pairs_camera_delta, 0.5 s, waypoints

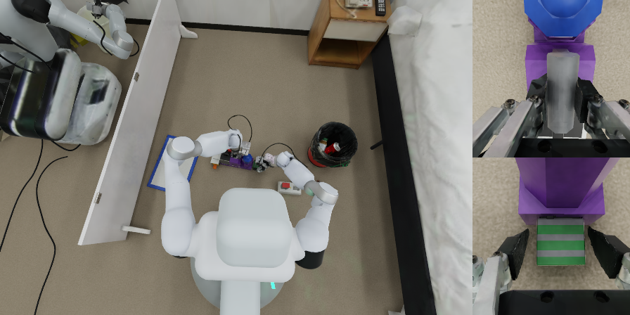R 127 53 1537, -55 13 82, 24 -92 30, 65. L 5 -9 1449, 7 31 95, -22 93 -29, 24. Camera 1491, 0 -32 -95

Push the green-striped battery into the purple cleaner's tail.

R: position x=+24 y=-3 z=-27 rotation rx=-0.1 ry=+0.5 rz=+0.0 grip=+2 | L: position x=+3 y=+3 z=-1 rotation rx=-0.3 ry=+0.1 rz=+0.1 grip=-24
